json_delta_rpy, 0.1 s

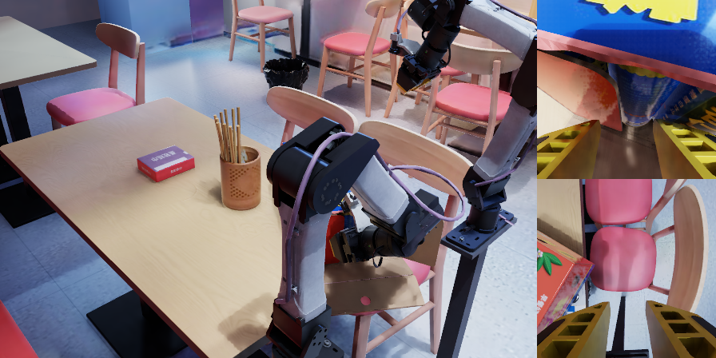R 273 -356 260, 43 -2 -90, -2 -100 1, 30. L 122 28 70, 80 -21 -56, -24 -97 3, 45. Camera -406 728 729, 64 -58 -51, -67 -74 0

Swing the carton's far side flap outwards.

{"right": {"position": {"x": 0.0, "y": 0.7, "z": 0.0}, "grip": 0.31}, "left": {"position": {"x": -0.7, "y": -0.4, "z": 0.0}, "rotation": {"roll": -0.2, "pitch": 0.2, "yaw": -0.1}}}
